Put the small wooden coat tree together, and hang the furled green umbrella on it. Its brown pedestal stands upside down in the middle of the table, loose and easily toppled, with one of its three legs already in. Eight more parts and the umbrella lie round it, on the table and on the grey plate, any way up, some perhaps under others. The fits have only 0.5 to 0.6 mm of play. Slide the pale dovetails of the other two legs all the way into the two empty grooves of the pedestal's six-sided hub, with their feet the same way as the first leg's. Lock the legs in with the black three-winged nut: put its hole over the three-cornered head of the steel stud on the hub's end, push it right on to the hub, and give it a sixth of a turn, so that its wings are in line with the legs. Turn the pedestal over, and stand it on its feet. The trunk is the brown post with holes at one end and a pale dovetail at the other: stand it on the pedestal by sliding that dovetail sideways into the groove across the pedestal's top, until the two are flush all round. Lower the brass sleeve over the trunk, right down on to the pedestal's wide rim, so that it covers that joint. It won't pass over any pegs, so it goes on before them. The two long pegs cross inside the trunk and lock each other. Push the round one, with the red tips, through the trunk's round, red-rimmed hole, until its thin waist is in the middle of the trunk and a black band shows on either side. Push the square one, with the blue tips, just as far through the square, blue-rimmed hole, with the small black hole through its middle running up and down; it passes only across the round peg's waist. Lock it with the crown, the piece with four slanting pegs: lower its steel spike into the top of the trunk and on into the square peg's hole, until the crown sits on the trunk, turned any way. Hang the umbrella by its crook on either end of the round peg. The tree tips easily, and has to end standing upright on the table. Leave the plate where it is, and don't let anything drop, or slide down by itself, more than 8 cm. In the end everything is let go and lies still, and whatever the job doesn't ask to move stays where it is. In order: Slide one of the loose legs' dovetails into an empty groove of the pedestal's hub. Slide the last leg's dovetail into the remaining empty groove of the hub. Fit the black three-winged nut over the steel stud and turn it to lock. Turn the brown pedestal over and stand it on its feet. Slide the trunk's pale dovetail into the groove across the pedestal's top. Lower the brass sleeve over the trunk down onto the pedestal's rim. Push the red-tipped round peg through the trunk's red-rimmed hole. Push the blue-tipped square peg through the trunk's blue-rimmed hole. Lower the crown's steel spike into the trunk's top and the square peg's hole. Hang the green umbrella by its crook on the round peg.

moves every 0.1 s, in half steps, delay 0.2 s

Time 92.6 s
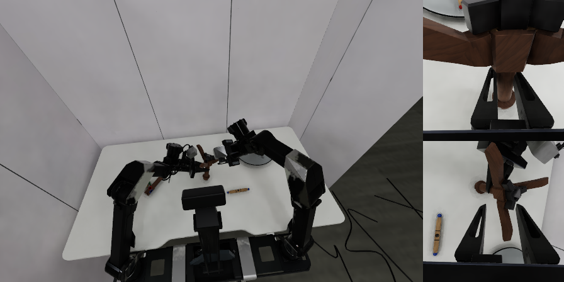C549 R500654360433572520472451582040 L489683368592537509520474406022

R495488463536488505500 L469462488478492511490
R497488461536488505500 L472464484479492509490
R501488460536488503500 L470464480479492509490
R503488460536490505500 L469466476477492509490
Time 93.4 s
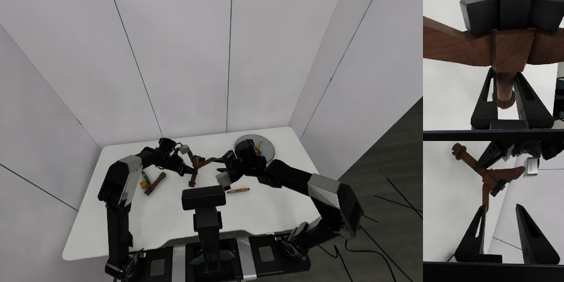C549 R499649349425551543466415541040 L474682360579561500542444429022

R455502478536490505500 L467456457477492509490
R448508481534492505500 L468454455477492509490
R442510478536494505500 L498460455479496503490
R441514472536494505500 L528468457484502498490
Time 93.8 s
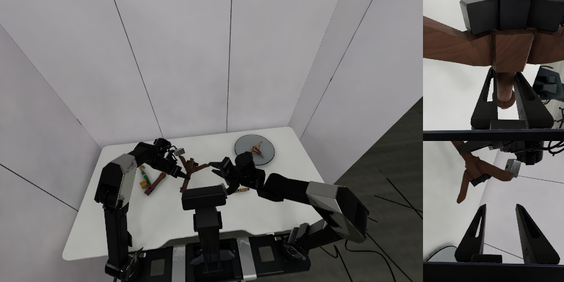C549 R492646346422534552469406514040 L466680351572569490554435446022

R438528463534494503500 L530476472495506495490
R439540461532494500500 L520478489501504492490
R456540470518496498500 L510478501505500493490
R468554482509498493500 L510478501505500493490
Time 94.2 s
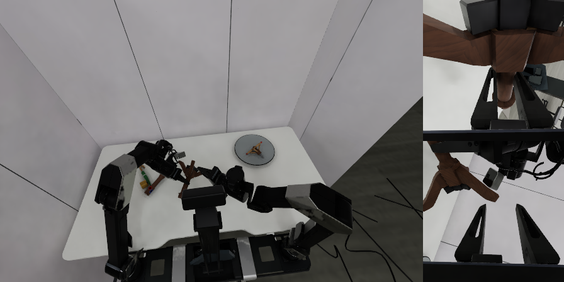C549 R480648341420516557472405488040 L468679345570569483555432452022

R471562490510498489500 L508480501505500493490
R471574492508498487500 L508478501505500493490
R479560493504498488500 L506482499505500495490
R485548492503498490500 L504488499
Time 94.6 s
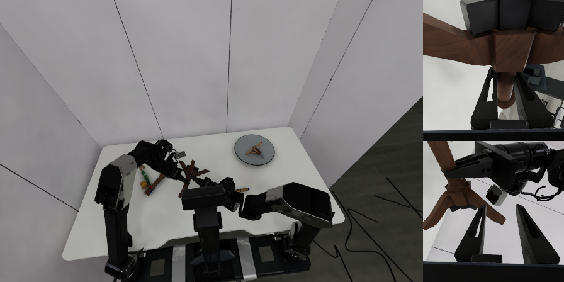C549 R474659339420516558467408480040 L469677346572568484554431452022

R489538494505500493500 L504494501
R491542495503500492500 L502498498
R493538495501498492500
R495528495
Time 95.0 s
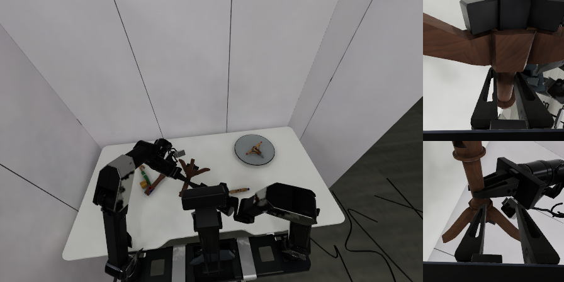C549 R472667338421519558463410478040 L469676346573567485553431451022

R495522495501500496500
R495522495
R495520495503498496500
R497518496
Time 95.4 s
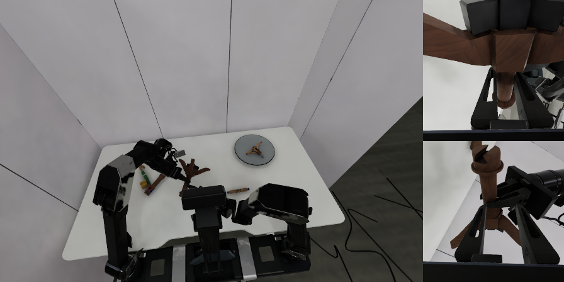C549 R471671338421520558460411477040 L469676346573567485553431450022

R497520496501500496500
R497516496
R499508496
R501504496
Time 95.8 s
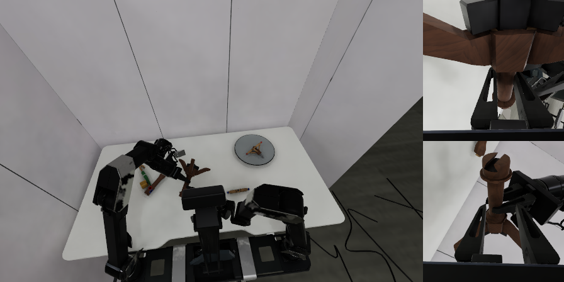C549 R470674338421521558459412476040 L469676346573567485553431450022

R500502498
hold
hold
R490510499
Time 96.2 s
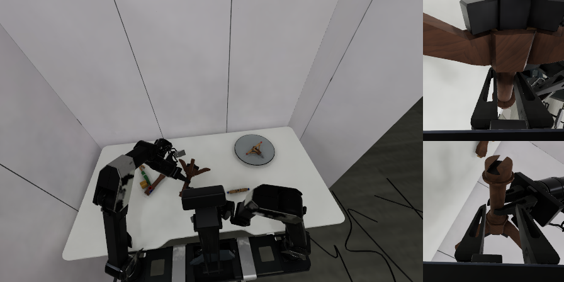C549 R470674338421521558459412476040 L469676346573567485553431450022

R482516502500498502500
R479518503
R483510508
R485504510
R486502512
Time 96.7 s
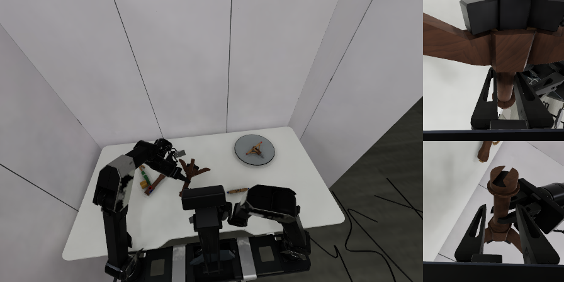C549 R467677338421521557459412476040 L469676346573567485553431450022

R490502513
R490502513
R488502511
R491504509
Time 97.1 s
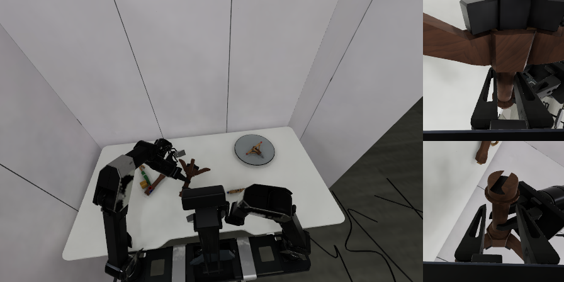C549 R465677340421520557460412475040 L469676346573567485553431450022

R495502507
R499500506
R499498504500500500460
R500498502500500500460
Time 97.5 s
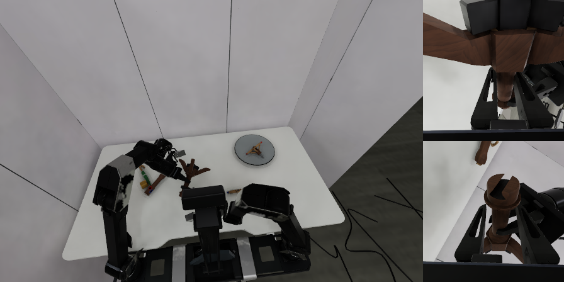C549 R464677340421520557460412476040 L469676346573567485553431450022

R500498502500500500474
R500498502500500500479
R500498502500500500479
R500498502500500500479
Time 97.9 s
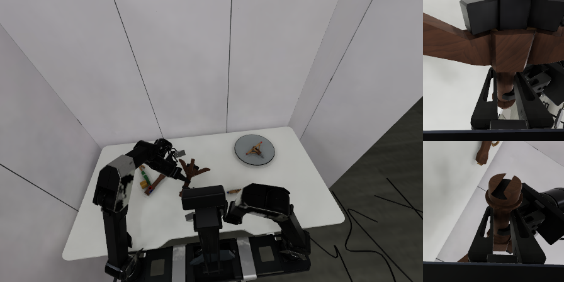C549 R464677341421521557459412476022 L469676346573567485553431451022

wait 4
L500500500500502500514
L500500500500502500514
L500502500498500500511
R500496500 L498504502
R500494500 L496504501
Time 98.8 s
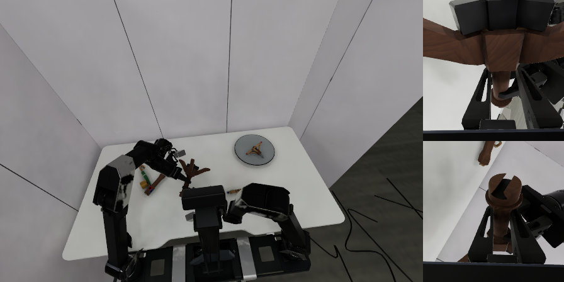C549 R464678341421522557458412476022 L470675346573567485552431450034

R500494500 L498502502
R500494500
R500496500
R500496500
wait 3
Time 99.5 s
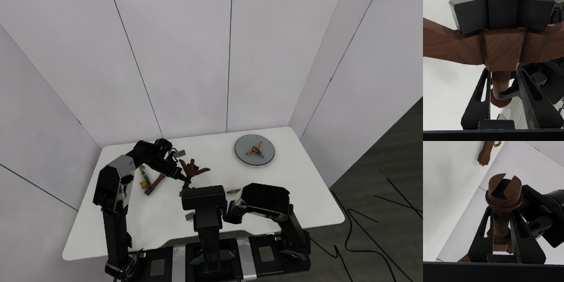C549 R464678341421522557458412476022 L470675346573567485552431450034

L475486509504500503500
L449470517505498507500
L449470521505496507500
R501482504488504511490 L454500524512496516500
R505464511479510523490 L454530526519496525500
R506450515476512527490 L454536526523496527518
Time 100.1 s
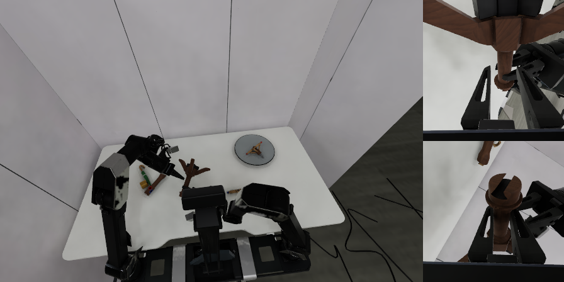C549 R464678341421522557460411480022 L460672349569572489557437448034

R506448517476510527490 L453532522522496529518
R506450515476510527490 L453526522522494529510
R508452515476510527490 L453526522523494527500
R508454513476508527490 L451522522523494527500
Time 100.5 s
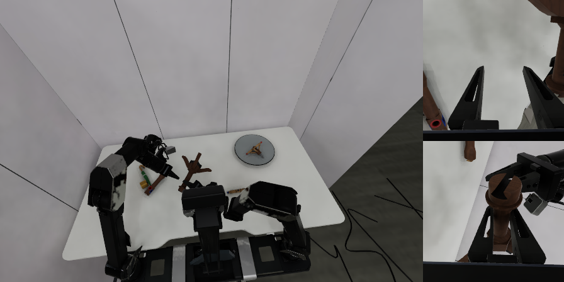C549 R465668344422517560478402500022 L451679355552585503570459442051

R510456515476508527490 L449520521522492529500
R512464516476510525490 L449516521522492529500
R512470516474510525490 L449514521523492527500
R512478518474508525490 L449514519523490527500
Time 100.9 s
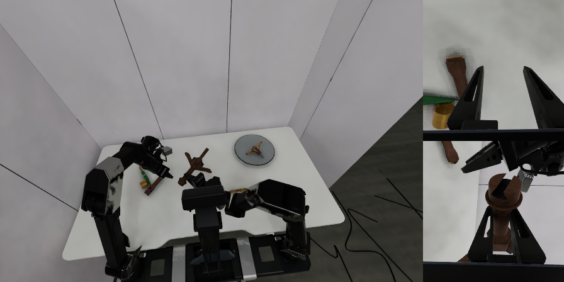C549 R467661347423513562498402519022 L441685360533592518579483441051

R511482520474508525490 L449514517523490527500
R513490520473510523490 L460528511523492527500
R512494518473508523490 L469542508525494528500
R511500520473508523490 L488530496512498516500
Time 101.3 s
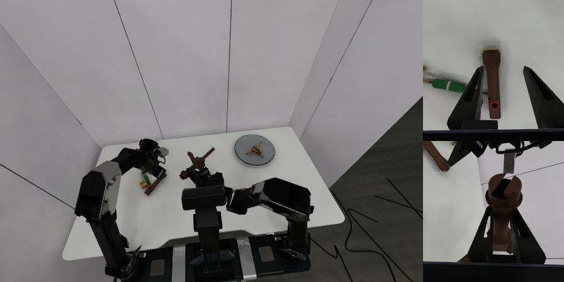C549 R470657350425512565517409537022 L431689366513593536584509447051

R513506522473510523490 L499512490
R513510522473510521490
R513514522473510521490
R515516522471510520490
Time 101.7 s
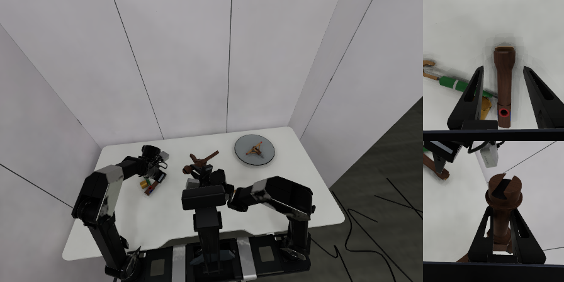C549 R473658354427512567535423553022 L429693365506591540584517448051

R513518522471510520490
R513518522473510521490
R513520522473510521490
R515520522473510521490
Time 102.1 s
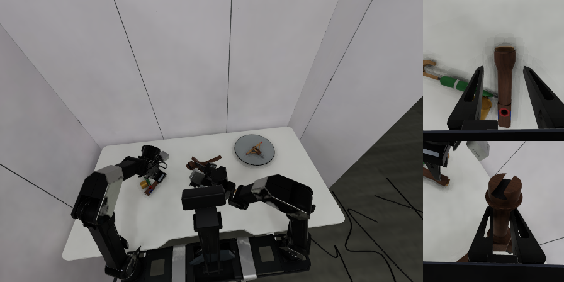C549 R476659358430514570552442563022 L429693365506591540584517448051

R515518522473512523490
R515518520473512523490
R513520520473510523490
R515520520475510523490
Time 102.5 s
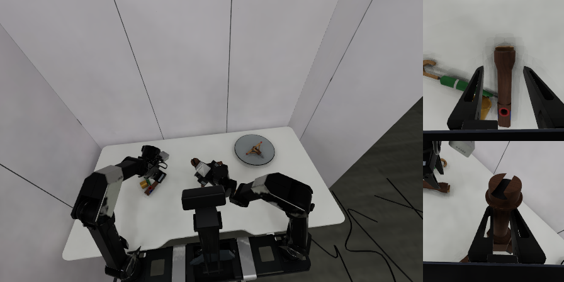C549 R479662362433516572565466568022 L429693365506591541584518448051

R515520520475512523490
R514522518475512521490
R512524518477510519490
R509530511487506510490
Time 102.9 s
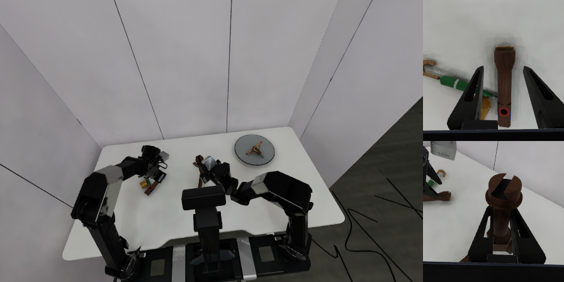C549 R481665366435518574574492567022 L429693365506591541584518448051

R505532505
R500530500
R500526502
R500518502498500502490
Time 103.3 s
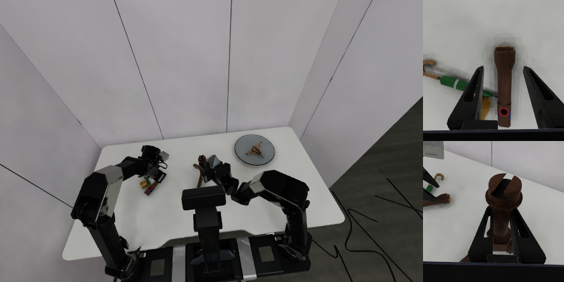C549 R483669367437518575576499565022 L429693365506591541584518448051

R500518500
R500520500
R498522500
R498518500
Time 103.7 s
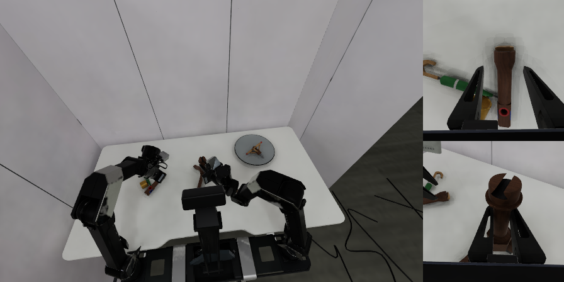C549 R483672367437518575576500565022 L429693365506591541584518448051

R500510500
R500506500
R500506500
R500506500
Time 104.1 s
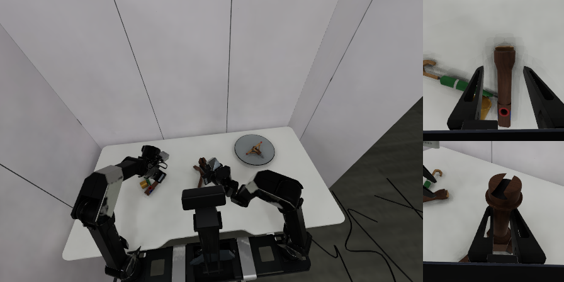C549 R483673367437518575576500565022 L429693365506591541584518448051

R500506500
R500506500
R500504500
R500504500
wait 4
L503512506
L505522509498500502500
L505528509
L503524504
L501520504
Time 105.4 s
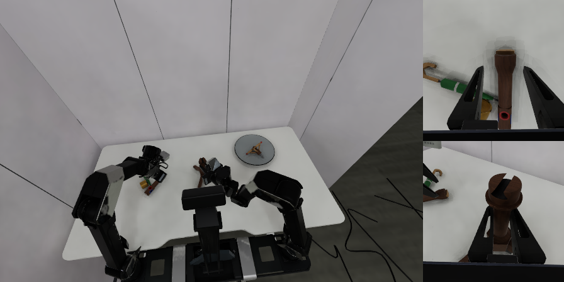C549 R483673367437518575576500565022 L430694367506591541584518448051

L501520504496498501500
L501522504
L503518504
L503516506
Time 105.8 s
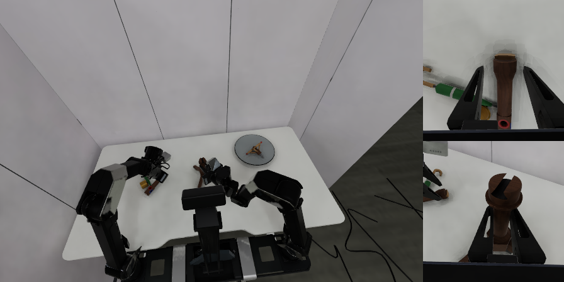C549 R483673367437518575576500565022 L430697367505592540584518449051

L503516506
L501516504
L500512500
L500508500
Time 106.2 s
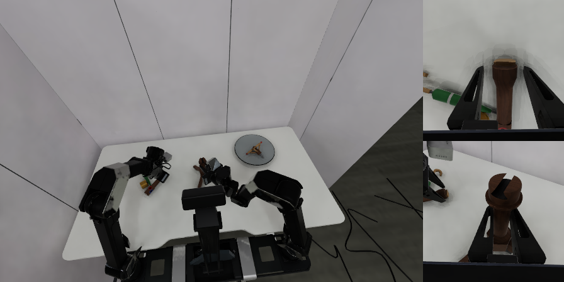C549 R483673367437518575576500565022 L430699369505592540584518449051

L500506500498500502460
L500504500498500502460
L502502500498500500463
L500502500500500500472
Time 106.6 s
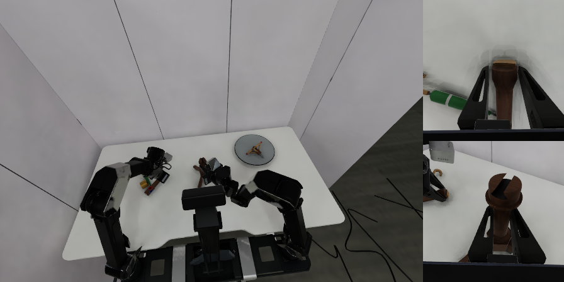C549 R483673367437518575576500565022 L430700368504592539584518449030

L500502500500500500472
L502500500500500500472
hold
hold
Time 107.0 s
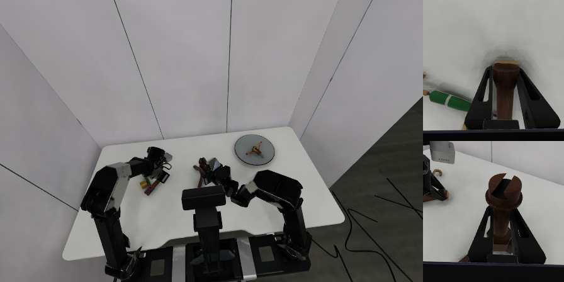C549 R483673367437518575576500565022 L430700368504592539584518449030

hold
hold
hold
L498474500
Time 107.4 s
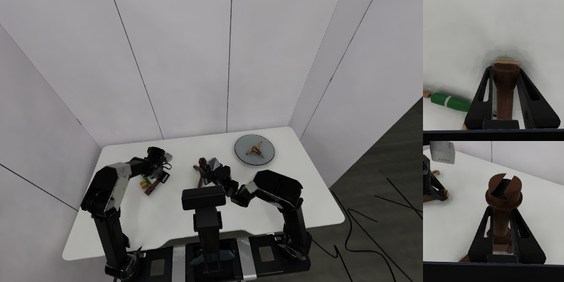C549 R483673367437518575576500565022 L430700368504592539584518449030

L496448501500498498490
L505440507504488486490
L515442512507478475490
L515454508504476470490
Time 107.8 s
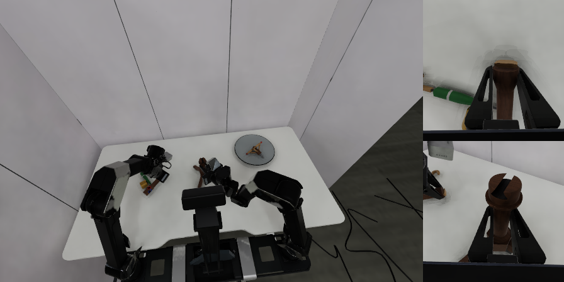C549 R483673367437518575576500565022 L431695368506593537586514452030

L515462506502476470490
L515466506500476470490
L515468506500476470490
L515468508500476470490
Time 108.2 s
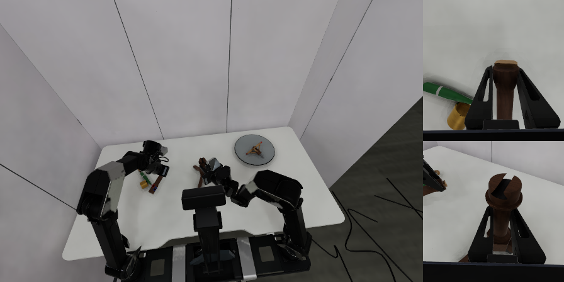C549 R483673367437518575576500565022 L435689369519590539594494468030

L517466508498478469490
L517464510498478469490
L517466510498476469490
L519468509496478469490
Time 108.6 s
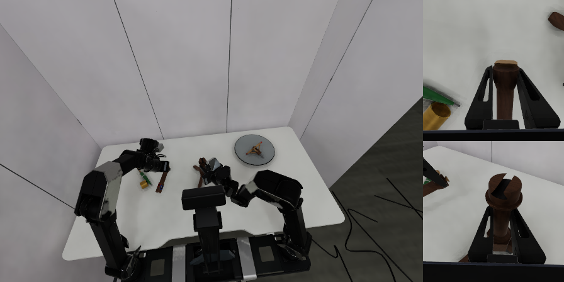C549 R483673367437518575576500565022 L440685370532586540595472485030

L521470511494478469490
L522472515492478471490
L524474515492480471490
L526478516490480470490
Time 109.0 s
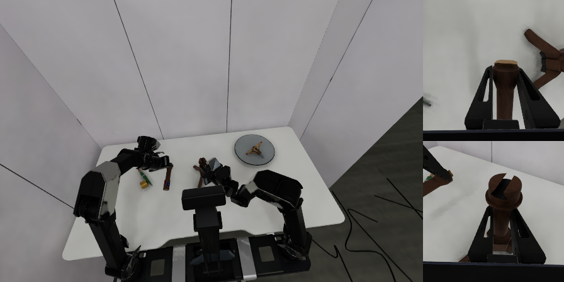C549 R483673367437518575576500565022 L444680371543581540587452503030

L528484516488482470490
L532484518488482470490
L530486518486482472490
L532486516484484472490
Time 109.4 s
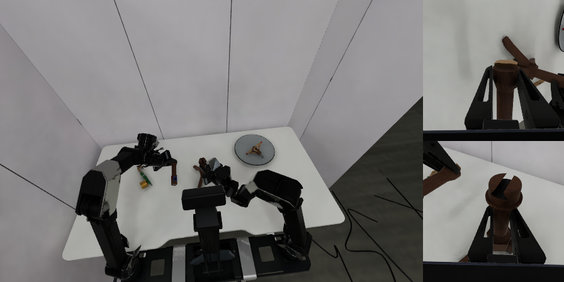C549 R483673367437518575576500565022 L450677374554574540573435521030

L532486516484484472490
L532484516484484472490
L530484514482486471490
L530484514479488473490
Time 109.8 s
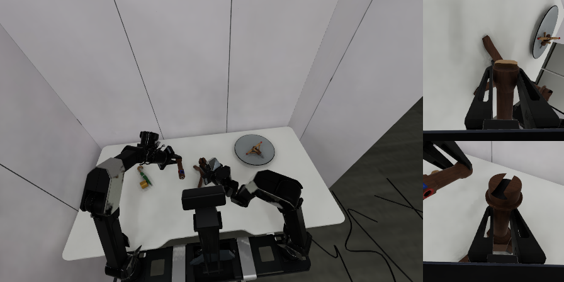C549 R483673367437518575576500565022 L457674376564567538554426540030

L530486514479488473490
L531486512479488473490
L529486510477488473490
L529482510477490475490
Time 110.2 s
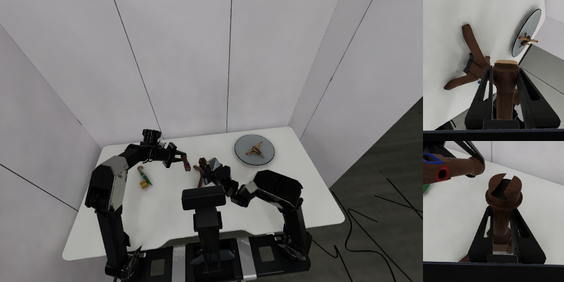C549 R483673367437518575576500565022 L463672379573559534534425557030

L529482510477492475490
L529482508475492474490
L527484508473492476490
L526484505473494476490
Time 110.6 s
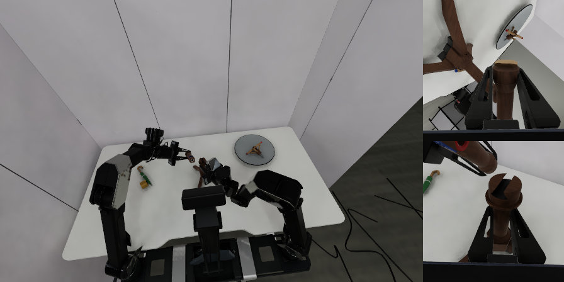C549 R483673367437518575576500565022 L469669380581551529515433573030

L526482505475496476490
L524484503473496478490
L526484503471498478490
L524484503470498480490
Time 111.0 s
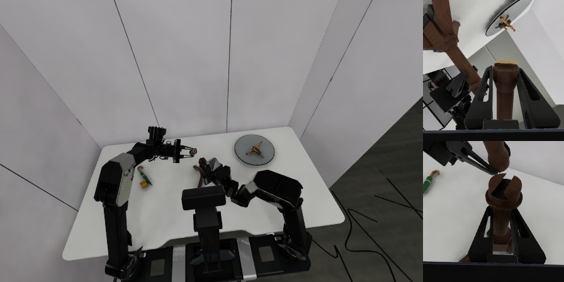C549 R483673367437518575576500565022 L474666380588542523502450586030

L522484503470500480490
L522484501470500480490
L520484501470500482490
L521484497470502484490
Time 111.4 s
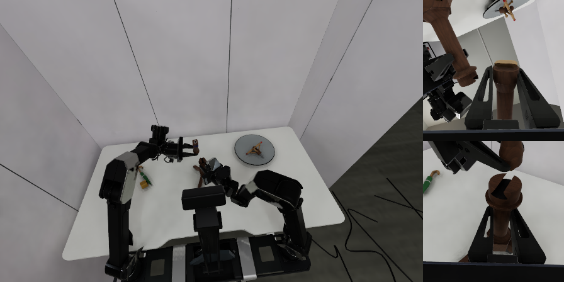C549 R483673367437518575576500565022 L479663380593533515494472596030

L519484496468504484490
L515488492479504489490
L510494489493502495490
L506492485497502496490
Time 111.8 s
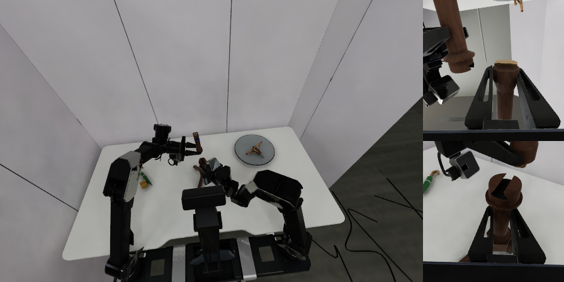C549 R483673367437518575576500565022 L483661379596526507494494600030

L504492482496502497490
L504486482496500497490
L504486482497500496490
L502488486
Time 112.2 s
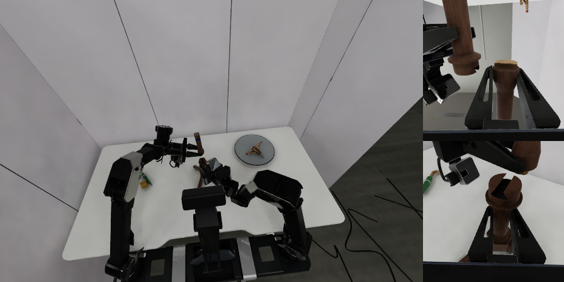C549 R483673367437518575576500565022 L484662377597525505494500600030

L499488492
L499488496
L499490496
L499490496
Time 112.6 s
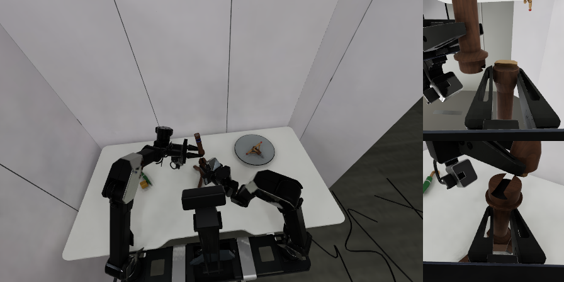C549 R483673367437518575576500565022 L484661376597524505494501600030

L499490496
L500492498
L500496500
hold
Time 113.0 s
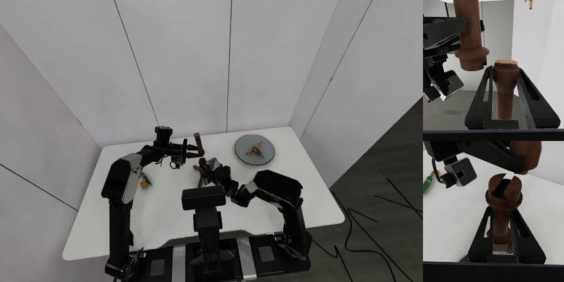C549 R483674367437518575576500565022 L484660375597524505495500600030

hold
L498502498499500504490
L498502498499502506490
L498500498499502508490
L498500500499500508490
